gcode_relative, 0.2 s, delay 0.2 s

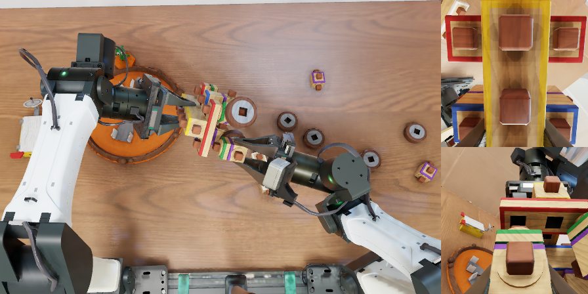R 230 1 259, 27 96 11, 73 -28 63, 31. L 307 93 258, 7 -87 -49, 74 -28 61, 31. Camera 23 33 887, 32 0 -95, -1 -100 0

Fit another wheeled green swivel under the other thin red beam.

T1 G91 G1 X-0.6 Y2.7 Z0.7 A0.0 B0.0 C0.0 S0.0
T2 G91 G1 X0.0 Y0.0 Z0.0 A0.0 B0.0 C0.0 S0.0
